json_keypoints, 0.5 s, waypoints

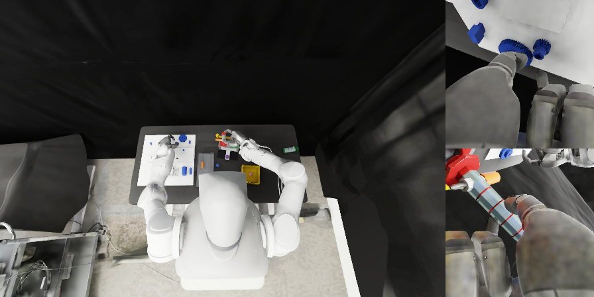R 569 -12 164, 16 82 -56, -98 20 1, 20, tips -39 -81 196, -38 -109 196, -19 -77 100, 0 -79 94, 19 -84 81. L 598 343 46, 31 -29 -91, 69 72 0, 25, tips -42 81 195, -40 113 196, -17 76 101, 2 78 95, 22 81 85. Camera 48 -4 1268, 37 0 -93, -1 -100 -1
{"right": {"points": [549.9, -109.4, 230.7, 589.2, -15.7, 163.8, 549.6, -7.5, 164.3], "thumb": [-38.7, -81.3, 195.8], "index": [-37.8, -109.2, 195.9], "middle": [-18.9, -76.7, 99.8], "ring": [-0.2, -79.1, 93.8], "little": [19.3, -84.2, 81.3]}, "left": {"points": [560.8, 377.9, 155.0, 613.3, 359.0, 46.4, 582.2, 326.5, 46.3], "thumb": [-42.2, 81.5, 195.3], "index": [-40.1, 112.6, 195.8], "middle": [-16.5, 76.2, 101.3], "ring": [1.9, 78.1, 94.8], "little": [21.6, 80.9, 84.9]}}

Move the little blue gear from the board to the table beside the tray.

{"right": {"points": [549.1, -108.0, 223.3, 578.3, -12.1, 156.6, 558.7, -8.1, 156.8], "thumb": [-39.0, -80.7, 196.2], "index": [-37.7, -108.7, 195.7], "ring": [-0.2, -79.0, 93.9]}, "left": {"points": [560.6, 377.9, 154.8, 614.0, 360.0, 46.2, 581.1, 325.5, 46.2], "thumb": [-41.7, 82.3, 194.9], "index": [-39.8, 111.7, 195.5]}}
